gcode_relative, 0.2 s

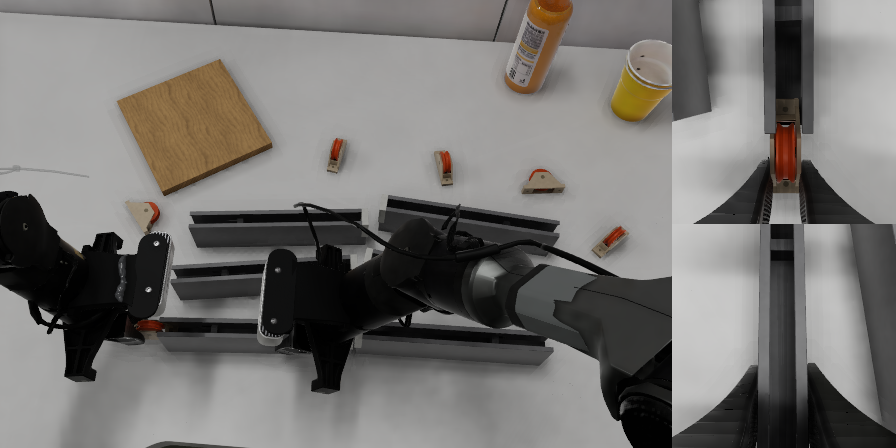R 234 47 37, -5 57 -82, 100 8 -1, 21. L 223 210 41, 0 -24 -97, -100 -8 2, 14. Camera 25 -23 687, 47 5 -88, 10 -100 0

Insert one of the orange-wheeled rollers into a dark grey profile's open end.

T1 G91 G1 X0.0 Y0.0 Z0.0 A0.0 B0.0 C0.0 S0.0
T2 G91 G1 X0.7 Y-4.6 Z0.4 A0.0 B0.0 C0.0 S0.0
